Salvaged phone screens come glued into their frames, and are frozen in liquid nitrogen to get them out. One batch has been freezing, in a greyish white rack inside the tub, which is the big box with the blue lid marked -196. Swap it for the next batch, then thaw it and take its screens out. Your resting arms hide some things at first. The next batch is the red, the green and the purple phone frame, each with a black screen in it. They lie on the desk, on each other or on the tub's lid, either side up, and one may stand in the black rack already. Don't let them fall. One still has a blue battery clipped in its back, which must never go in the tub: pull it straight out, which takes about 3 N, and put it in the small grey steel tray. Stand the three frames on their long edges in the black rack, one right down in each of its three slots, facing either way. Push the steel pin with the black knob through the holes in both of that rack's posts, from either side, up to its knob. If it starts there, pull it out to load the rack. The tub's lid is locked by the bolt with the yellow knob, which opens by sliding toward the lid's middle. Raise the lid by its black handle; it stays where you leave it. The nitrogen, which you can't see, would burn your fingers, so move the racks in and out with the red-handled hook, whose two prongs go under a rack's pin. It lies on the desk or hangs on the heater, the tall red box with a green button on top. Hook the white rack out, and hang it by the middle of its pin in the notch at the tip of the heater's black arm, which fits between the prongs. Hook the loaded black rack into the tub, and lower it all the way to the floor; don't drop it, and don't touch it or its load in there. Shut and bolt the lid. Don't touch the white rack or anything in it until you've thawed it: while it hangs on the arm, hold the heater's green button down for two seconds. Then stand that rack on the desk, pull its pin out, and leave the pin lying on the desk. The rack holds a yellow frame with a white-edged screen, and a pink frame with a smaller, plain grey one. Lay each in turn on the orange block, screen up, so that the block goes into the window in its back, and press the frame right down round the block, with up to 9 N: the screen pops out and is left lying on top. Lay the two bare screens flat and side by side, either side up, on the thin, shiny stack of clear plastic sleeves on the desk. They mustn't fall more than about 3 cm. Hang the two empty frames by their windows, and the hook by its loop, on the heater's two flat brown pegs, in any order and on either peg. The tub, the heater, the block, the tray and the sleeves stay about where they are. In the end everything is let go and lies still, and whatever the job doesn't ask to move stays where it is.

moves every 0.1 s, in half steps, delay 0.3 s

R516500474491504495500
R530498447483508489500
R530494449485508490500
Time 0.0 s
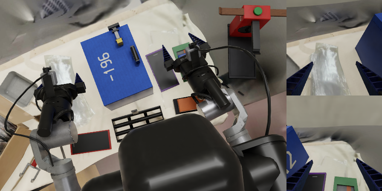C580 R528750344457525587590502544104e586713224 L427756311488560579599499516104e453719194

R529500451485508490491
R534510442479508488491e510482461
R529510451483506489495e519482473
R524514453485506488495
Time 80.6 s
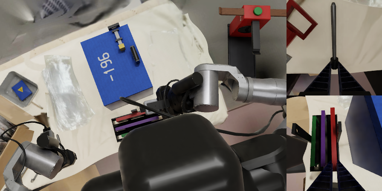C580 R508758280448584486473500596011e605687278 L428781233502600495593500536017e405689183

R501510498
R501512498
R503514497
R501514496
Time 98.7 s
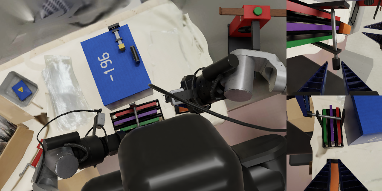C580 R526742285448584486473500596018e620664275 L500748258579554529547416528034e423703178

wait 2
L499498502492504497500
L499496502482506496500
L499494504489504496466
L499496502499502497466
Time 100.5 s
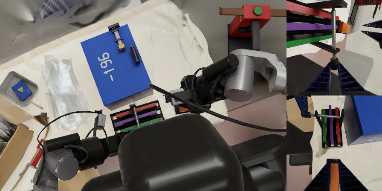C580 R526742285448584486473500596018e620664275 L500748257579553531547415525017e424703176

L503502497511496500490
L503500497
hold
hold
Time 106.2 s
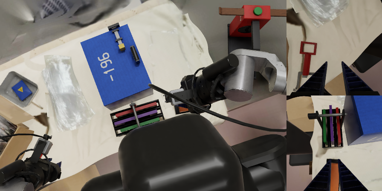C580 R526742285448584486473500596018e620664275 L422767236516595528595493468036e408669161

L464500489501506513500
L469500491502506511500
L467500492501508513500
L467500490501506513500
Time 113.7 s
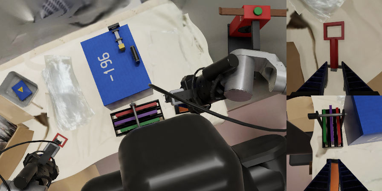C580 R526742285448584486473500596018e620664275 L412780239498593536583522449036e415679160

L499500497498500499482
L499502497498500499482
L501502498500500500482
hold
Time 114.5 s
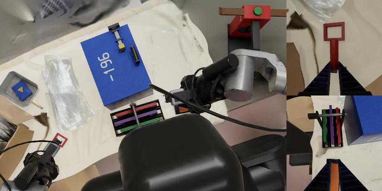C580 R526742285448584486473500596018e620664275 L412780240497593536583523449019e415679160

R452438521482502519500 L499440497
R444422535481504523506 L511426517503502492490
R450422533481504523506 L524430526503504486490
R460432528485504518507 L532444540504508484490
R469442520488502515500 L540458549505510481490
R472444517488502515500 L542464554506510477490
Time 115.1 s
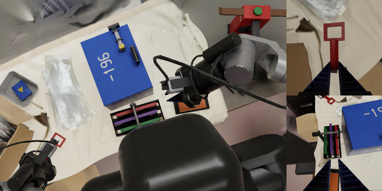C580 R517729288437574475474509596021e618665278 L414769241501593537583520448019e411672160

R482466513493502508500 L523476536505506487490
R482466513495502509500 L521476535504506489490
R477450511489500513500 L537468544505508481490
R475442516488502515500 L539462555506510477490
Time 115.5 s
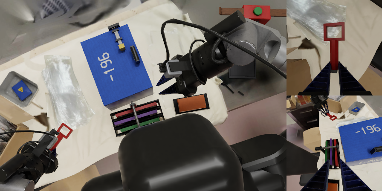C580 R510717292429564470474516595026e615666281 L421761249516591539582510443019e404667166

R485464512493502508500 L524478534503506486490
R481452512490502511507e484520509 L533468544504508482490
R469422514482502519507e475526514 L559450558507512470490
R463406520481502523507 L563438570510514467490
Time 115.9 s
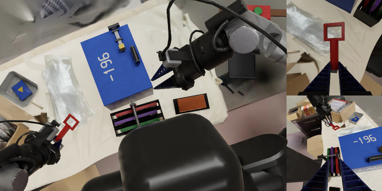C580 R506708294424556466473521594026e613668283 L428756257529587540579502439019e400666172

R465408521481502523500 L567438566509514465490
R480446514489502513500 L559442554507512470490
R495486507 L549448541506510477490
L546452536506510477490e506540530
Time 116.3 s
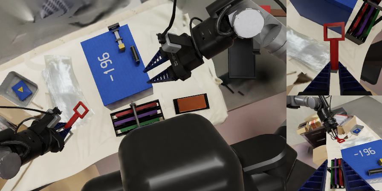C580 R500693296417540461471529591035e609671286 L440746268550577540572489431019e397670179

L550450533506510477490e510544531
L550446533506510477490
L548444531506510477490
L527468519504506484490
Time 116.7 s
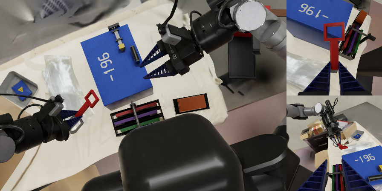C580 R498689297416536460471531590036e607672287 L451736276566565538563480425019e398677186

L530466516504506484490
L545454517503508480490
L552442521506512477490e519540535
L531464514504508484490e517534523
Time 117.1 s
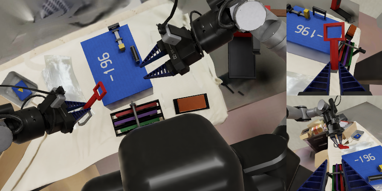C580 R498689297416536460471531590036e607672287 L459728281576554536556474421019e399683192

L530460516504506484490
L543450516505508481490
L551442519506510477490
L532462512504506484490e521528525
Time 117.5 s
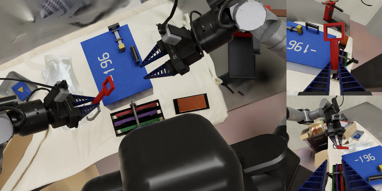C580 R498689297416536460471531590036e607672287 L467720284584543532547470417019e402689197

L532462512504506484490e524530526
L541454517505508481490
L544446519506510479490
L530462511503508486490
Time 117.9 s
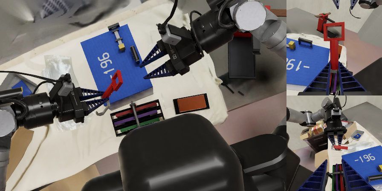C580 R498689297416536460471531590036e607672287 L475712286591531528538467414019e405694203

L524468509502506488490
L527468508503506486490e526522522
L525468507502506488490e528524521
L516476508503502492490
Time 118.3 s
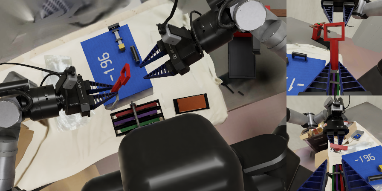C580 R498689297416536460471531590036e607672287 L482704289595520524530466411019e409698209

L512482509502502494490
L511484506502502494490
L509484503
L509484503502502494490
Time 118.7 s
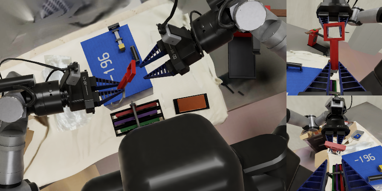C580 R498689297416536460471531590036e607672287 L487699290597512521524465410019e413702213

L509484503500502494490e519512513
L509484503500502494490e519514511
L507488505
L501494503
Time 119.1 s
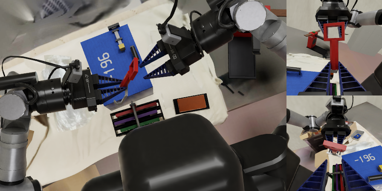C580 R498689297416536460471531590036e607672287 L489697291598509520522465409019e415703215

L499496502
L499496502
L499496502
L499496502
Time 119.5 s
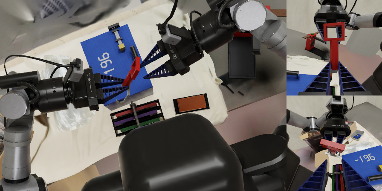C580 R498689297416536460471531590036e607672287 L490696291598507519521464409019e417704216

L499496502
L499496502
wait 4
R483506489
R470510483
R468510482
R473508486
R481506489
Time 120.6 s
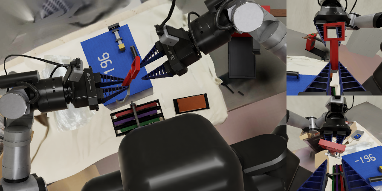C580 R496689296416536460471531590036e606673287 L490695292598507520521465409019e417704216

R484506492
R485506494
R488504493
R488504493
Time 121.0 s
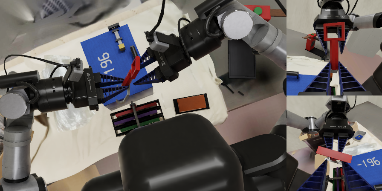C580 R491691293416536460471531590036e604674288 L490695292598507520521465409019e417704216

R488504493
R489504496
R492502497500500500464
R498500499500500500464
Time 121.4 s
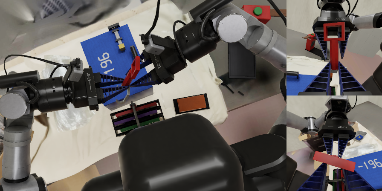C580 R489692292416536460471531590036e602675289 L490695292598507520521465409019e417704216

R499500502502500501479
R500500500502500501482
R500500500500500500482
R500500500500500500482
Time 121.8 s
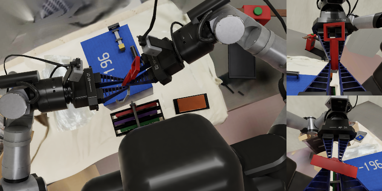C580 R488693292416536460470531590019e602675289 L490695292598507520521465409019e417704216

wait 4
L500500500501502498522
L500500500501502498522
L500500500500500500517
L501498496
hold
hold
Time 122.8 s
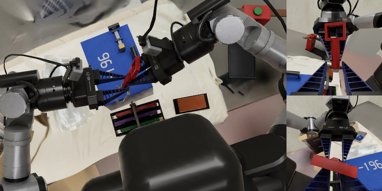C580 R488693292416536460470531590019e602675289 L490695292598507520521465409038e417704217

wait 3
L470498493
L442496489
L435494491498498499500
R517506523503514492490 L465496508490488503500
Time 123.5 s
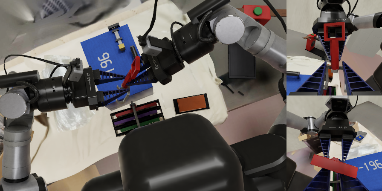C580 R488693292416536460470531590019e602675289 L489695291598507519521465409039e417704216

R536514547506526483490 L490496522485480507500e496498488
R527510536506516489490 L500500513493488508500e502502494
R526510533506516489490 L508498518493486508500
R538516548506526483490 L515502533482476513500
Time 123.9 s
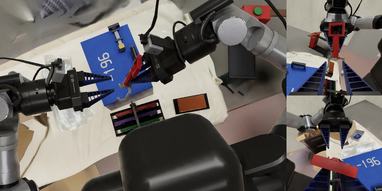C580 R490694295415540466478531592019e604673288 L480694292596510525527461412039e413701213

R527510536506518489490 L515500518490486509500
R526510533504516489490 L513500516491486507500
R540514549506526485490 L515508529483476511500
R527508536506518489490 L513504516490486509500
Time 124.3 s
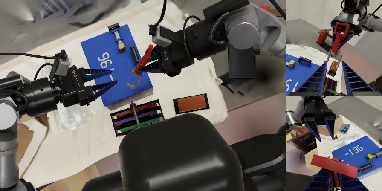C580 R496696303415549480494529596019e611666286 L481694297591519536540455420039e411700212

R527510531504516489490 L513506511490488509500
R538514548506524483490 L511518523484476513500
R527508536506516489490 L512508513492486510500
R526508533506516489490 L513510511490488509500
